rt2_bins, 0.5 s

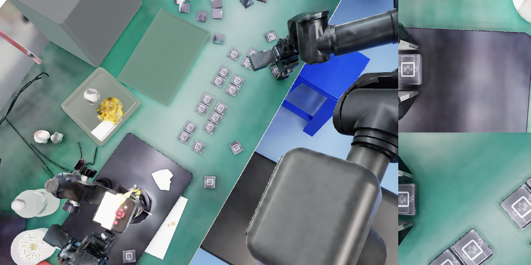R 173 -467 12, 0 0 -100, 73 -69 0, 53. L 402 319 26, 1 0 -100, -1 -100 0, 53. Camera 225 26 1009, 9 -16 -98, -88 -47 0

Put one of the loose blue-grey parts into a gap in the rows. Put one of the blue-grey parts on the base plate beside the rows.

0 128 128 128 128 128 127 160 128 128 128 128 129 128 161
